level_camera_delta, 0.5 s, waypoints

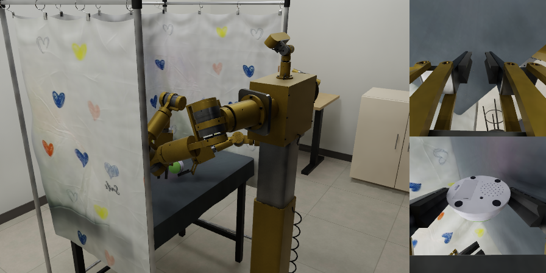R -165 803 1728, -91 40 -12, 42 86 -28, 85. L -199 755 1534, -7 100 3, 99 7 7, 23. Camera 875, 0 34 94, 100 0 0

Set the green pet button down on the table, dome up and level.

R484505545406552487459 L501500501500500500501
